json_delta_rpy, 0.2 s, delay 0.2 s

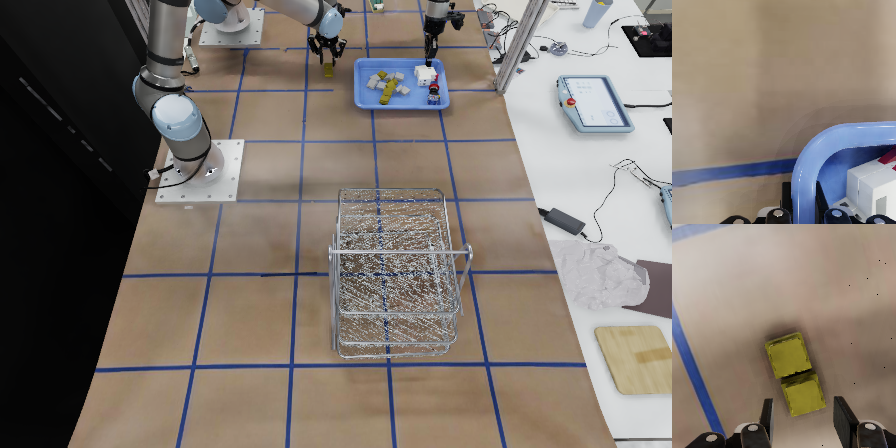R 396 91 53, 1 -2 -100, 96 -28 2, 44. L 775 122 20, -1 -26 -96, -2 -96 26, 16. Camera 430 -1127 988, 0 49 -87, 100 0 -1

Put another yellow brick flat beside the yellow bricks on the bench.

{"right": {"position": {"x": 75.3, "y": -48.2, "z": 9.6}, "rotation": {"roll": 0.0, "pitch": 0.3, "yaw": -1.9}}, "left": {"grip": 0.00}}
